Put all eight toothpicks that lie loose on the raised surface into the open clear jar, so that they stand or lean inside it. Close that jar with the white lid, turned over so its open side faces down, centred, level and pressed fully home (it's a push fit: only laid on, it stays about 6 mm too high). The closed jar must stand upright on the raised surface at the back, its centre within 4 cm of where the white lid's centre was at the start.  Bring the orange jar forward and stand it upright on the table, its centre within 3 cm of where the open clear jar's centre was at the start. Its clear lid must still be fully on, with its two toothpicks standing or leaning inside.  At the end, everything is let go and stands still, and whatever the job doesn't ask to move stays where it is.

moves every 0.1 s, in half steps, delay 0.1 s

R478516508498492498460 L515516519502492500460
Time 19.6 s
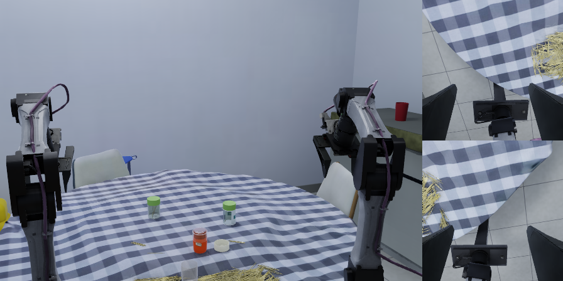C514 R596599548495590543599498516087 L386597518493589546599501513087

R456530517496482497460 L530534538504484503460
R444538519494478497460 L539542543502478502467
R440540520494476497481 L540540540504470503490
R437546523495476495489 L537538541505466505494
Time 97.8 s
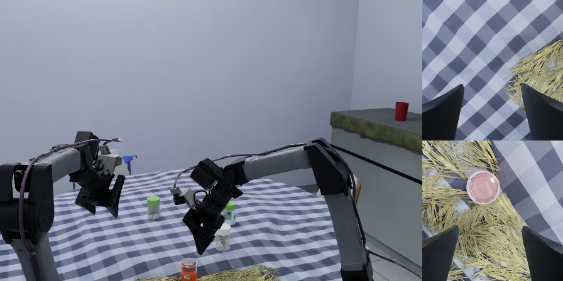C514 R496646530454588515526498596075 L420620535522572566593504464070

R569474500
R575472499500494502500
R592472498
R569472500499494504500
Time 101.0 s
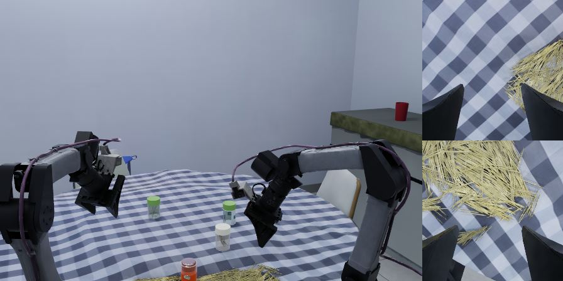C514 R537641530457589511524500597075 L420620535522572566593504464070

hold
hold
hold
hold
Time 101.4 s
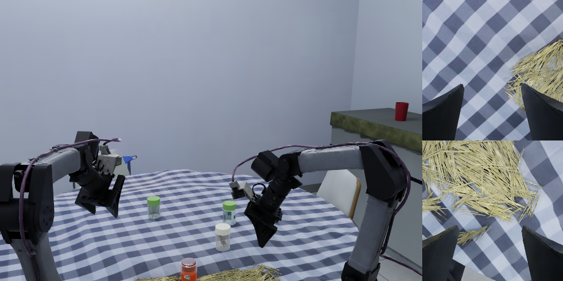C514 R537641530457589511524500597075 L420620535522572566593504464070

hold
hold
hold
hold
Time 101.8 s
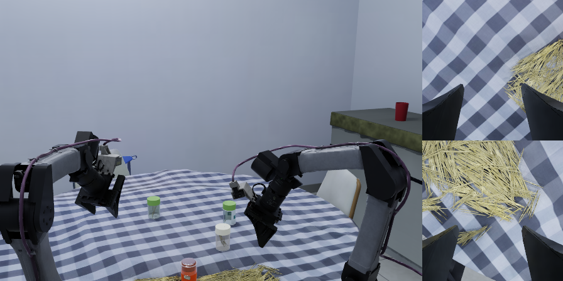C514 R537641530457589511524500597075 L420620535522572566593504464070

done
